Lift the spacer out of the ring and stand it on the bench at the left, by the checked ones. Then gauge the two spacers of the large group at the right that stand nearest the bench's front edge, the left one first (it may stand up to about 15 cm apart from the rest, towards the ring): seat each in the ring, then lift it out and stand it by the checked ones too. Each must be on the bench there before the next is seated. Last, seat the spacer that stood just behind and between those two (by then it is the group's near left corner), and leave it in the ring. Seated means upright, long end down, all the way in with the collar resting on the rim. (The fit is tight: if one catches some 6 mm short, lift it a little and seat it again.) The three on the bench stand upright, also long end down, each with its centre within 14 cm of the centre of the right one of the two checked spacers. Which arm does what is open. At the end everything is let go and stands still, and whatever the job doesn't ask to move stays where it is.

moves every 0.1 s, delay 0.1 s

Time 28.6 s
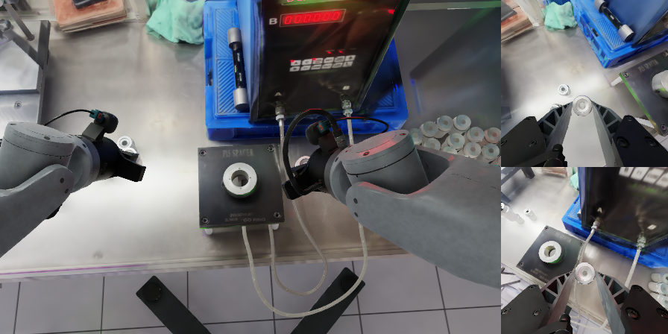C569 R520674319477588542588500548030e585577246 L444687327518589543593500462030e394603238

R469500503500497500490 L493519506502497499490
R462500503501496499490 L489526504501497500490
R476500502501497499490 L493516504
R479502501500497500490e490504511 L496513504501498500490
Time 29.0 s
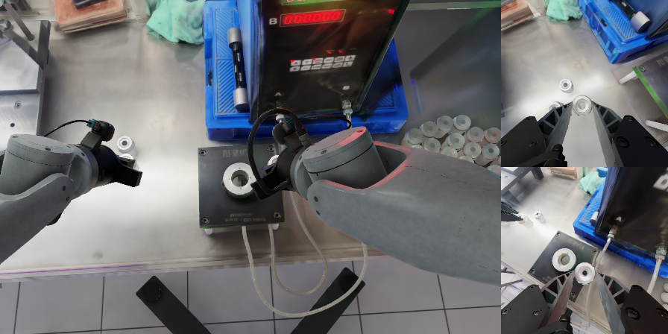C569 R509674319476588541586499551030e577577251 L441695328517588544594499465030e394606239

R477502502500497500490e490505512 L499514505
R475502501 L499516503501498501490
R483502500 L499511503
R486503501500498500490 L500508504
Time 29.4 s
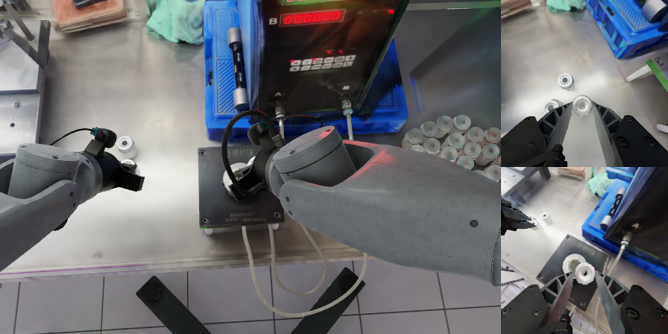C569 R501675319475588540584499554030e572578255 L441702328516588544594499467030e394608241

R488504502 L499506505
R489504501501498500490 L499505504501499500490
R491503501 L500504504
R493502501500498500490 L500503504
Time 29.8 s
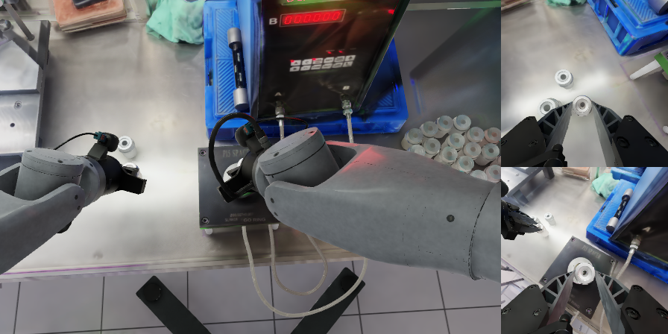C569 R497677320474588540583499555030e569579257 L441706328516588544595499468030e395609242

R495501501e501505505 L500501505502499501490
R496502501 L499500505
R497503500 L500501504
R498504501 L501501504
